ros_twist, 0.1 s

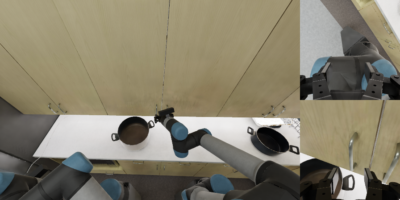R 419 -6 462, 78 26 -57, 31 -95 0, 40. L -16 435 518, 5 -11 -99, 75 -65 11, 50. Camera -83 62 1161, 68 0 -73, -3 -100 -2

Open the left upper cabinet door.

right_twist: {linear: {x: 0.047, y: 0.019, z: -0.029}, angular: {x: 0.00, y: 0.00, z: 0.00}}
right_gripper: {position: 0.032}
left_twist: {linear: {x: 0.000, y: 0.000, z: 0.000}, angular: {x: 0.00, y: 0.00, z: 0.00}}
left_gripper: {position: 0.050}
